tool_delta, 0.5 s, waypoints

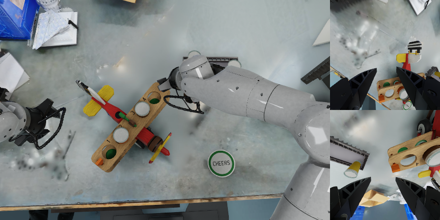R 24 821 421, -24 87 44, -89 0 -47, 63. L -346 789 243, 10 96 24, 59 -26 77, 59. Camera 1026, 0 94 34, 100 0 0

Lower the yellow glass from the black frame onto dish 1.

R480359579496500491501 L500500500500500500501
